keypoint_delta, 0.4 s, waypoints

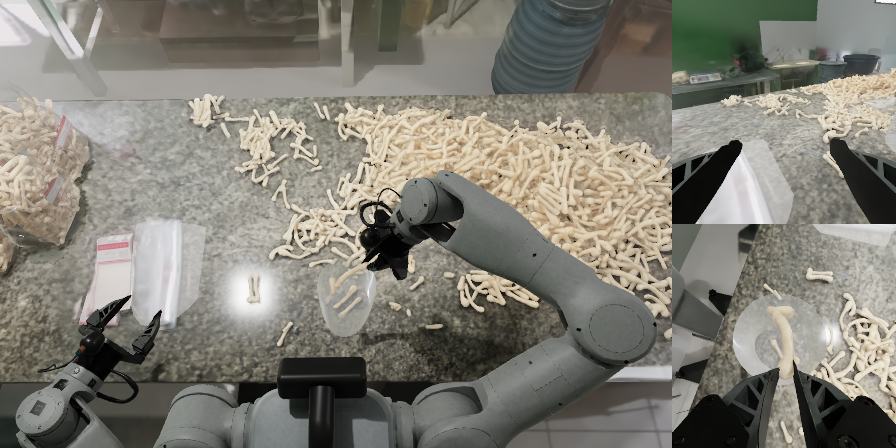R 46 933 356, -41 90 -10, -26 -1 97, 17. L -437 969 278, 39 26 88, 91 3 -41, 82. Camera 1195, -2 90 44, 100 2 0

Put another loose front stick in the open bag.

R454566490561519514554518502
